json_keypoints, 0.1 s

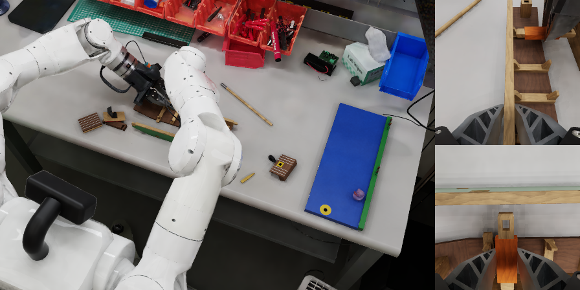R 525 5 39, 12 -2 -99, -15 99 -3, 18. L 553 127 34, 10 -70 -70, -99 -15 0, 9. Camera -101 -397 1181, 45 24 -86, 48 -88 0
{"right": {"points": [511.4, 7.0, 158.2, 528.3, -13.9, 39.7, 522.6, 24.0, 38.4]}, "left": {"points": [541.0, 211.4, 118.0, 539.2, 124.8, 33.6, 567.7, 129.1, 33.6]}}

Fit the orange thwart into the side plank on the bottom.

{"right": {"points": [512.2, 8.3, 156.8, 528.2, -3.5, 38.0, 525.2, 16.3, 37.4]}, "left": {"points": [541.0, 211.4, 117.9, 543.6, 125.5, 33.6, 563.4, 128.4, 33.6]}}
